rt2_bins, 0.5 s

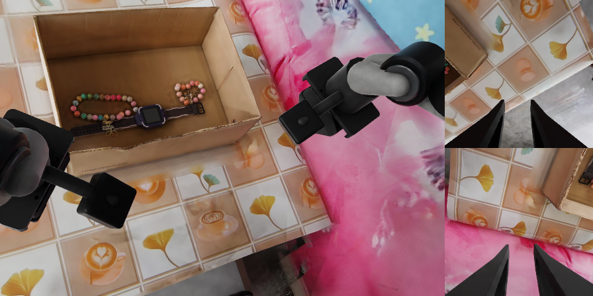R 452 -198 177, 2 -1 -100, 96 30 1, 27. L 445 197 171, 2 1 -100, -80 60 -1, 28. Camera 310 166 629, 25 -41 -88, -32 -89 32

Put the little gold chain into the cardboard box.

0 127 128 128 128 128 129 177 128 128 128 128 128 128 174
